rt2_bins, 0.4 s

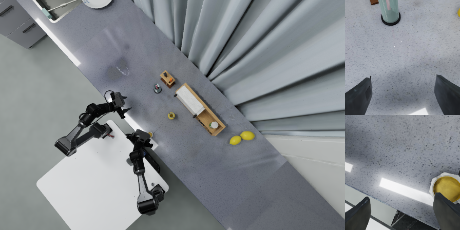R 201 74 76, 35 43 -83, 42 -87 -27, 61. L 269 274 140, 64 -18 -74, -27 -96 0, 69. Camera 358 -55 1299, 6 7 -100, 75 -66 0

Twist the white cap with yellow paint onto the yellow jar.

0 132 112 128 104 112 99 104 128 128 128 128 128 128 86
